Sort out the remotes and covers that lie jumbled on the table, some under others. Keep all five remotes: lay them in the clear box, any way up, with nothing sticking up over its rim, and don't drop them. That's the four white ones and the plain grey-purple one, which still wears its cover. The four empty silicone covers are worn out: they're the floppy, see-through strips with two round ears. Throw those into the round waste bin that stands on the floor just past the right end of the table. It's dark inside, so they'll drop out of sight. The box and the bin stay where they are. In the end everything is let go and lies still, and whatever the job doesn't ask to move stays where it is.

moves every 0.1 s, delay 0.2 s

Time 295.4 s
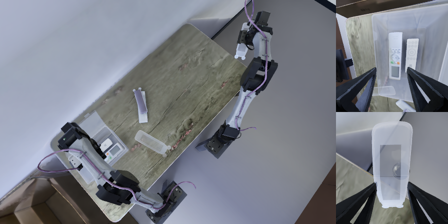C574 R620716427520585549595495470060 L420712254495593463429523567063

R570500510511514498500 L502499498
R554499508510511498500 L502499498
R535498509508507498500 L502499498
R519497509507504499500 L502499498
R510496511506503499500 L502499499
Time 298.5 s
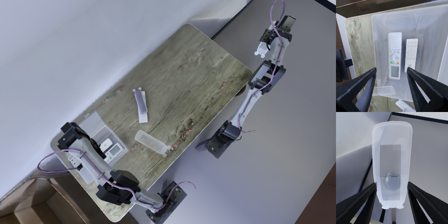C574 R655717430535576554585498448060 L420711254494593463429522567063

R500498500500500500516 L503500498
R500498500 L503500498
R500498500 L503500498
L503500497
L503500497
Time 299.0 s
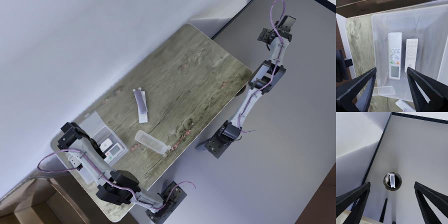C574 R655717430535576554585498448088 L420711254494593463429522567063

L503500497
R500498500 L503500498
L503500498
L503500498
L502500497
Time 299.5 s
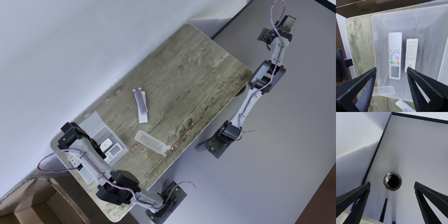C574 R655717430535576554585498448088 L420712254495593463429523567063

L502500497
L502500498
L503499499
L502499499
L502500498
L502499498
L502500498
L502499498
L502499498
L502499498
L502499498
L502500498
L502499498
L502499498
L502499498
L502499498
L502499498
L502499498
L502499499
L503500501499502498500
L504500507500506498500
L505501516502512497500
L507501528504520497500
L509501540506527496500
L511503551508533496500
L513504560510539496500
L516505567511544496500
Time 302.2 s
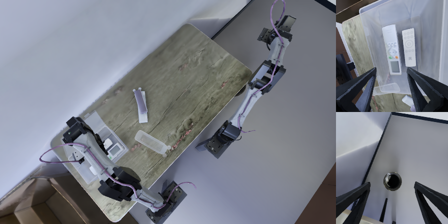C574 R655717430535576554585498448088 L423712261492593465444525579063

L518504574513548497500
L520504580515551498500
L523504584517553499500
L526503587519554500500
L529502590521554501500
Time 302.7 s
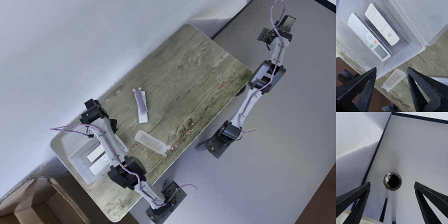C574 R655717430535576554585498448088 L434714282486596476499524597063

L530501591523554502500
L531500592525552503500
L531498589526549504500
L530496585526545505500
L527495579526540505500
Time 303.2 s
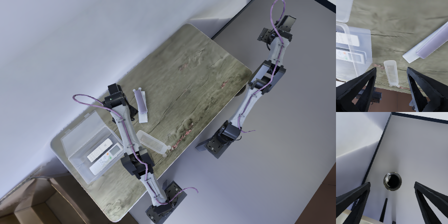C574 R655717430535576554585498448088 L451716302486599493561514578063

L522493573526534505500
L515492566525527504500
L507492559524519504500
L499491553522511504500
L494492548521506503500
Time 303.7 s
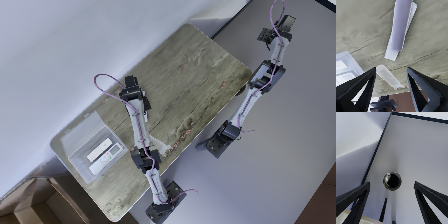C574 R655717430535576554585498448088 L465717315489599506589507544063

L492492546520503503500
L493492543520502503500
L492492542520502503500
L493491542520502503500
L493491540519501503500
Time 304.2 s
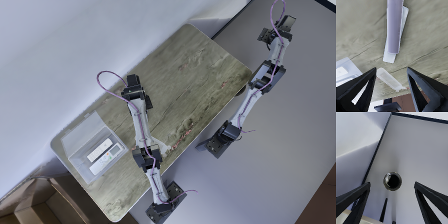C574 R655717430535576554585498448088 L466717318489599509592506538063

L493491536517501503500
L493491532515500503500
L493492528513500503500
L494492525512500503500
L494493521510500503500
